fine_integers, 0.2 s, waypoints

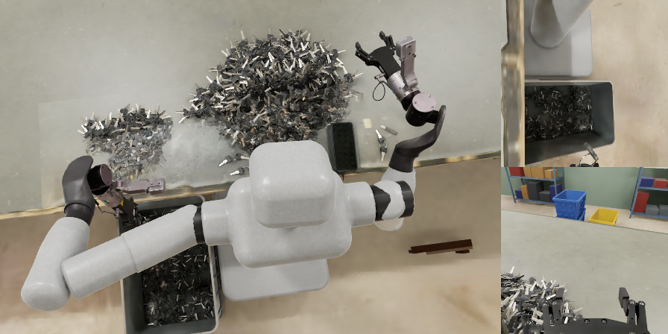R 466 -321 248, 93 28 -24, 29 -96 2, 71. L 60 432 68, -39 -19 -90, -92 -1 40, 22. Camera -52 95 1350, 18 -3 -98, -12 -99 0
46640,-32148,24849,-23236,-3661,-18247,7060,6016,43223,6814,19602,-18744,-2247,2200

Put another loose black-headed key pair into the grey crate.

46640,-32148,24849,-23236,-3661,-18247,7060,4015,44091,6212,20086,-18408,-2991,1110
